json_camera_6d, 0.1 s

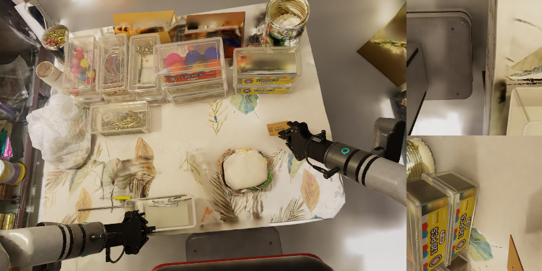R 191 -2 634, -47 -30 83, 20 88 44, 1. L -122 217 613, 58 18 80, -9 -96 28, 2. Camera 715, -11 -27 -96
{"right": {"position": [0.191, -0.002, 0.634], "rotation": [0.857, -0.375, 0.353, 0.204, 0.876, 0.437], "gripper": 0.001}, "left": {"position": [-0.122, 0.217, 0.613], "rotation": [-0.812, 0.237, 0.533, -0.095, -0.955, 0.280], "gripper": 0.002}}

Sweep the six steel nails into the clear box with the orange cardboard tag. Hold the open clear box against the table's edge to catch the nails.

{"right": {"position": [0.206, -0.002, 0.645], "rotation": [0.842, -0.424, 0.334, 0.201, 0.820, 0.535], "gripper": 0.000}, "left": {"position": [-0.118, 0.191, 0.621], "rotation": [-0.828, 0.218, 0.516, -0.076, -0.956, 0.282], "gripper": 0.000}}
